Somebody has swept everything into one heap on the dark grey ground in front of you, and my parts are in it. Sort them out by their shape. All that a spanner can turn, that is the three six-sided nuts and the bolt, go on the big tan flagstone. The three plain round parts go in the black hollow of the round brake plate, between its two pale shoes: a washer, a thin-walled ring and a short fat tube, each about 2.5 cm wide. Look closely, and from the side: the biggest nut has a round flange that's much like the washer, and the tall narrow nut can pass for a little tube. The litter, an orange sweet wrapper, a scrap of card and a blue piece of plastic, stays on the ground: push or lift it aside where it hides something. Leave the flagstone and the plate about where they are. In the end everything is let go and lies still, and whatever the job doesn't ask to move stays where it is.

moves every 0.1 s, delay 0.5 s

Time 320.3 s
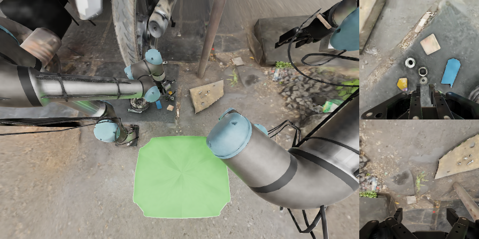C571 R621586371501588548400502499087 L467671364500600500422500437031

L500528500
L500540500
L500543500
L500542500
L500531500
L500521500
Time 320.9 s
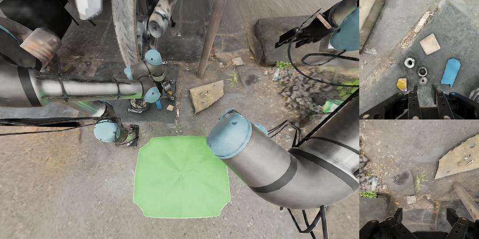C571 R621586371501588548400502499087 L467673363501600500422501437031

L500513500
L500508500
L500505500
L500504500
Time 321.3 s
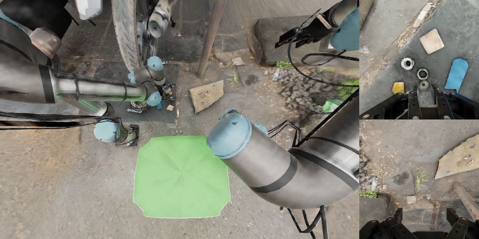C571 R621586371501588548400502499087 L467683364501600500422501437031

L500503500
L500503500
L500502500
hold
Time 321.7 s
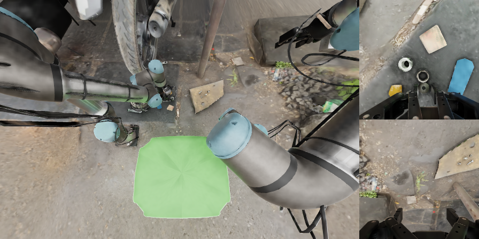C571 R621586371501588548400502499087 L467686363501600500422501437031

hold
hold
hold
hold
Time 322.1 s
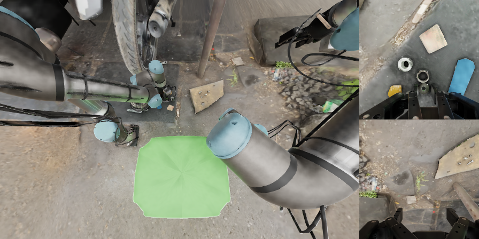C571 R621586371501588548400502499087 L467686363500600500422500437031

L500500500
hold
L500501500
hold
hold
hold
hold
hold
hold
L500501500
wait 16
L499500500
hold
L499499500
hold
hold
hold
hold
L500499500500500501469
L500499500500499500469
L500499500500499500469
hold
L500500500500500500475
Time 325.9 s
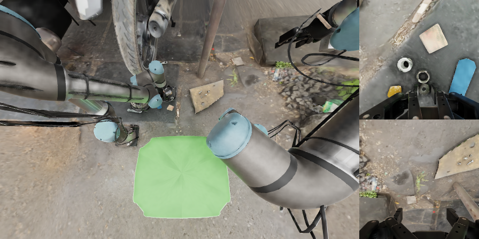C571 R621586371501588548400502499087 L467687363500600500422500437031

L500500500500501500475
L500493500500501500475
L500485500
L500469500
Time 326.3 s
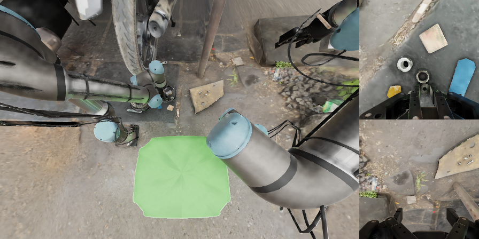C571 R621586371501588548400502499087 L467687363500600500423500437025

L501455501
L500454501
L500456501
L500468500
L500479500
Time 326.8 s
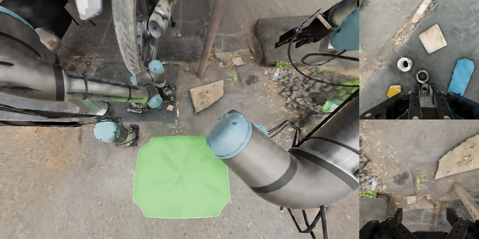C571 R621586371501588548400502499087 L467685363500600500422500437025

L500488500
L500494500
L500497501
hold
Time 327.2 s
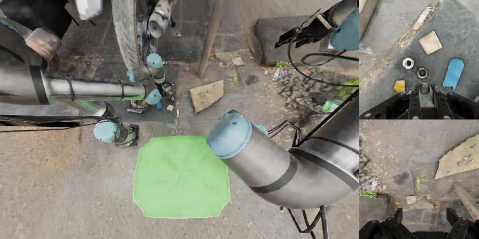C571 R621586371501588548400502499087 L467674363500600500422500437025

hold
hold
hold
hold
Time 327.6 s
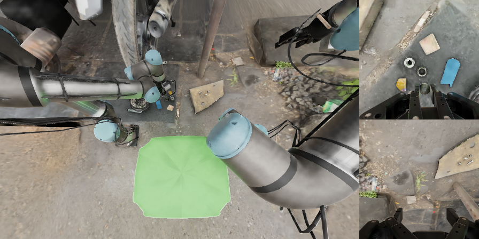C571 R621586371501588548400502499087 L467672363500600500422500437025

L495493496500504500490
L489486492500507500490
L475472484500517500490
L463461477500526500490
L447462474500533500490
L435467473500538501490
L418477473500541501490
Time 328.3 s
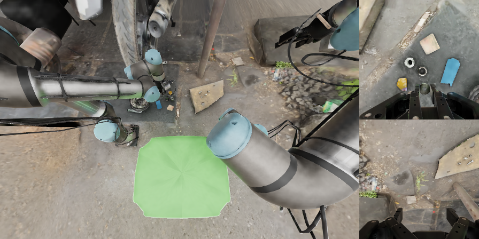C571 R621586371501588548400502499087 L466670363500600500421500438025

L405486473500543501490
L404494475500540500490
L406500477500538500490
L424511481500528500490
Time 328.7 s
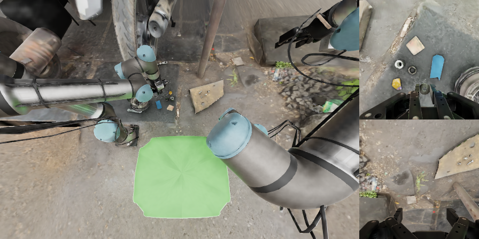C571 R621586371501588548400502499087 L457662358501600500410501457025

L441520485500520500490
L461525489499512500490
L476527493499506500490
L487527495500503500490
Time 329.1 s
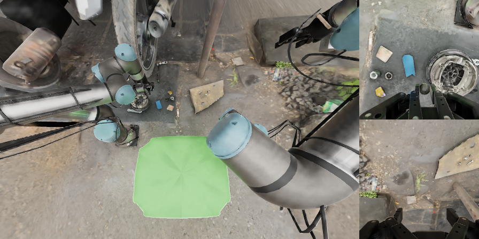C571 R621586371501588548400502499087 L435658353500600500400500490025

L493527497
L496527498
L498526499
L498525499
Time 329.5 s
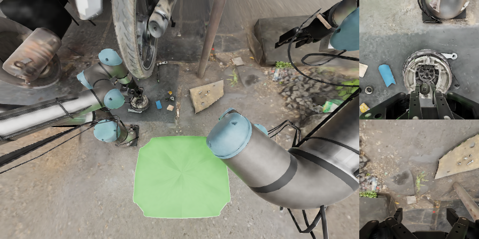C571 R621586371501588548400502499087 L422662349500600500400500506025

L499524499
L499519499
L499513499
L499508499499500501514
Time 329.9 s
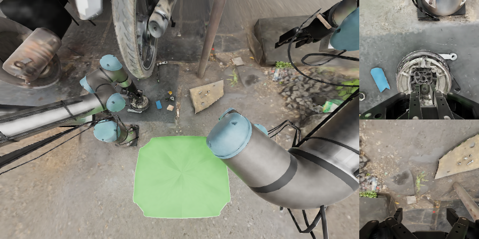C571 R621586371501588548400502499087 L420668349501600500400501507025

L499505499499500501508
L499503499499500501508
L499502499500500500508
L500501500500500500508
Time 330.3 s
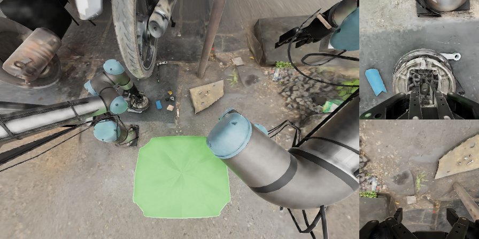C571 R621586371501588548400502499087 L420673349501600501400501507025

hold
hold
hold
L500491500
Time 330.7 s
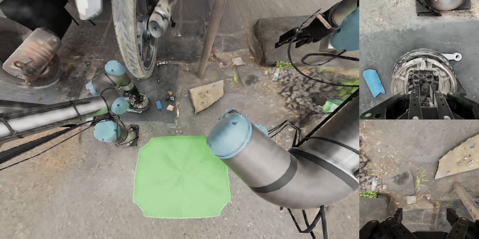C571 R621586371501588548400502499087 L420674349500600500400500507036

L500481500
L503465500
L506451500
L517451500500495500500
L528455500500489500500
L548469500500477500500
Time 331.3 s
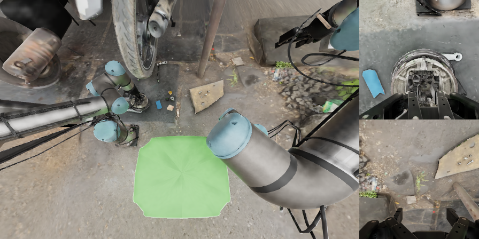C571 R621586371501588548400502499087 L420674348500600500400500507033

L565482501500466500500
L581496503500458500500
L593506506500452500500
L598518514500450500500
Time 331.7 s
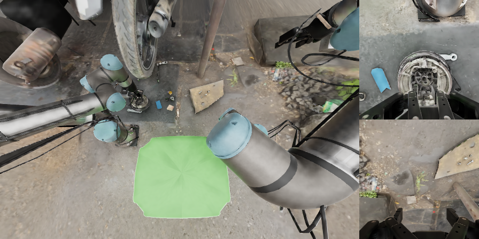C571 R621586371501588548400502499087 L422664349500600500400500505033

L600528521500450500500
L591532525500458500500
L582534526500467500500
L562527522501479500500
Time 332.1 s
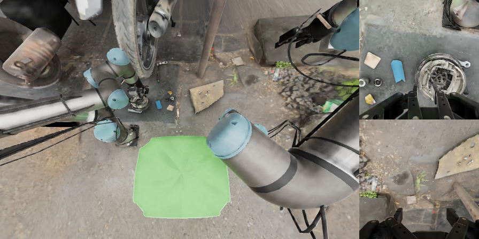C571 R621586371501588548400502499087 L438660349500600500403500477033

L544521516501487500500
L528513510501493500500
L516507506500497500500
L509503503
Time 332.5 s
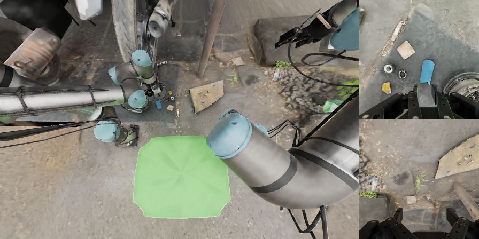C571 R621586371501588548400502499087 L460666354500600500419500442033

L505501502
L503500501
L502499500
hold
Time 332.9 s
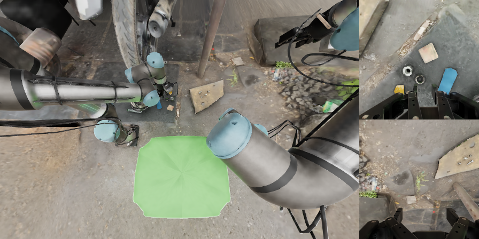C571 R621586371501588548400502499087 L470671358500600500425500433033

hold
hold
hold
hold
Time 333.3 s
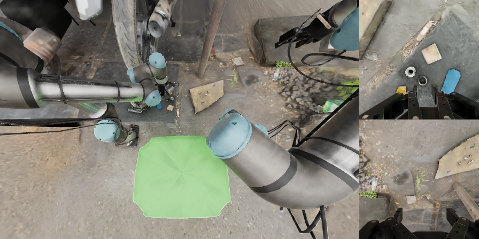C571 R621586371501588548400502499087 L471672358500600500425500433033

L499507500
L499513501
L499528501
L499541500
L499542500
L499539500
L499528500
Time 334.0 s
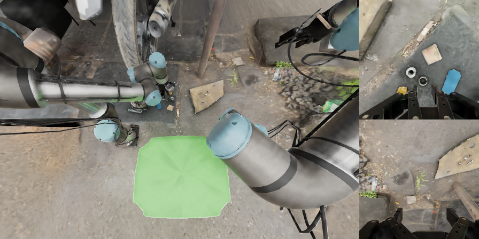C571 R621586371501588548400502499087 L472672358500600500425500433033

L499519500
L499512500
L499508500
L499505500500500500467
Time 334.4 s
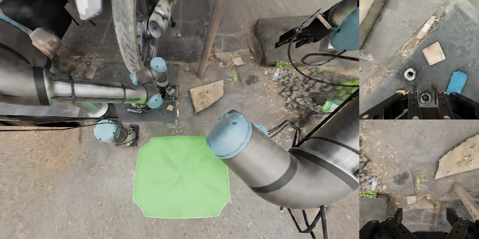C571 R621586371501588548400502499087 L472680359500600500426500433033

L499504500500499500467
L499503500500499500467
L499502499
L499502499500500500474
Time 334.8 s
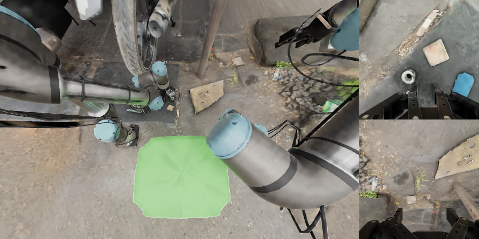C571 R621586371501588548400502499087 L472685359500600500426500433033

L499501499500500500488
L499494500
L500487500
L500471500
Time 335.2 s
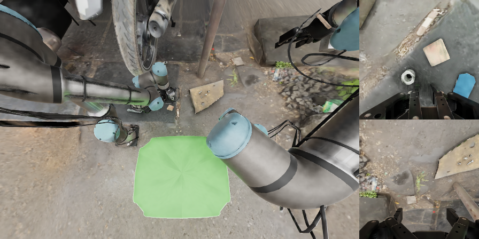C571 R621586371501588548400502499087 L472685359500600500426500433012

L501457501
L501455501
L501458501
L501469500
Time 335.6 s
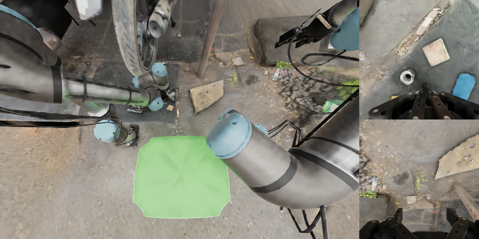C571 R621586371501588548400502499087 L471685358500600500426500433000

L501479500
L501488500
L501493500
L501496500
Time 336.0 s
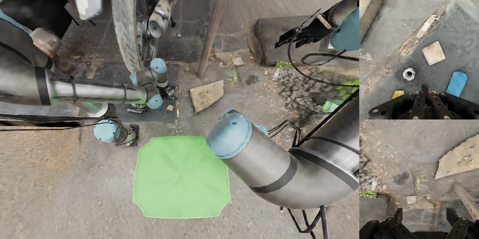C571 R621586371501588548400502499087 L471677358500600500426500433000

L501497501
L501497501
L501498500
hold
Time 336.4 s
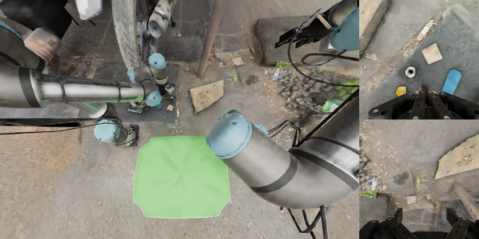C571 R621586371501588548400502499087 L471672358500600500426500433000

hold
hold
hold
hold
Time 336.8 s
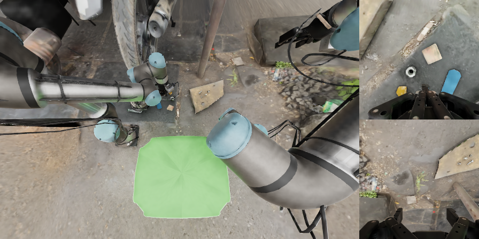C571 R621586371501588548400502499087 L471671359500600500426500433000

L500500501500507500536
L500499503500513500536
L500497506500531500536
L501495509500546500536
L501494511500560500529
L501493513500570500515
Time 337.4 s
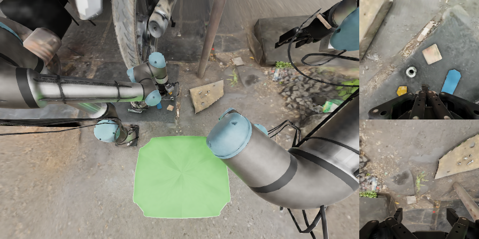C571 R621586371501588548400502499087 L472671358500600500426500433000

L501493513500576500500
L501493512500579500500
L500495509500578500500
L500496507500577500500
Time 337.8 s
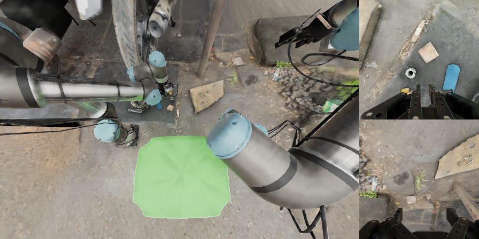C571 R621586371501588548400502499087 L472670360500600500410500456035

L500497506500565500500
L500498505500552500500
L500499504500535500500
L500499502500521500500
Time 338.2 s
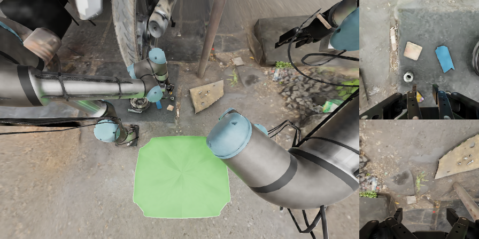C571 R621586371501588548400502499087 L472668363500600500402500518036

L500500501500511501500
L500500501500505501500
hold
hold
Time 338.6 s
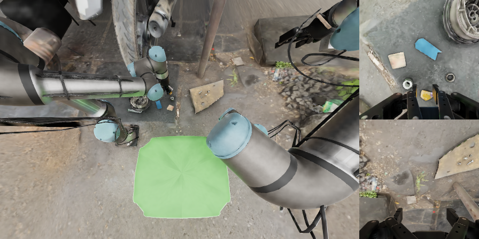C571 R621586371501588548400502499087 L472668364500600500424500565036

hold
hold
hold
hold
